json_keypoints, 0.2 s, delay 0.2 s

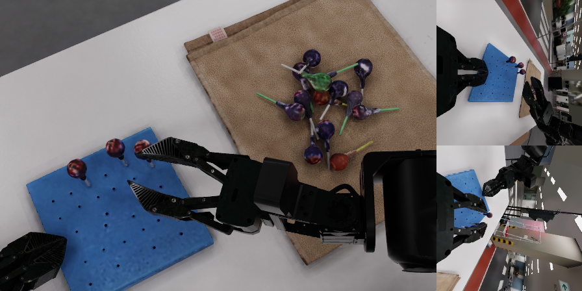R 504 9 110, 71 69 -16, 71 -69 15, 34. L 491 146 27, 28 -74 -62, -94 -34 -3, 0. Camera 236 38 745, 36 -19 -91, -46 -89 0
{"right": {"points": [419.7, -73.3, 128.7, 485.3, 28.1, 105.6, 523.5, -9.2, 113.7]}, "left": {"points": [456.6, 233.8, 100.7, 481.2, 142.2, 26.6, 500.0, 149.0, 27.2]}}

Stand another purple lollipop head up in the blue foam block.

{"right": {"points": [441.3, -179.1, 131.1, 462.1, -62.3, 97.9, 507.7, -75.5, 125.8]}, "left": {"points": [451.1, 238.3, 89.5, 474.6, 149.2, 11.8, 493.3, 156.2, 12.1]}}
